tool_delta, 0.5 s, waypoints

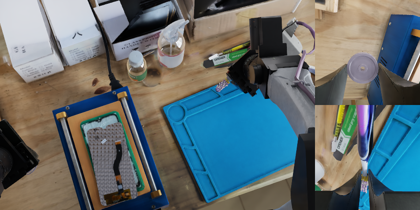R 175 909 349, -3 90 42, 67 33 -66, 10. L -265 826 142, -7 88 47, 81 -23 54, 47. Camera 952, 0 96 30, 100 0 0

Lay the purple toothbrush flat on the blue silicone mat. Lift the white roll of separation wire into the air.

R484573468510489466490 L498571474478475485489
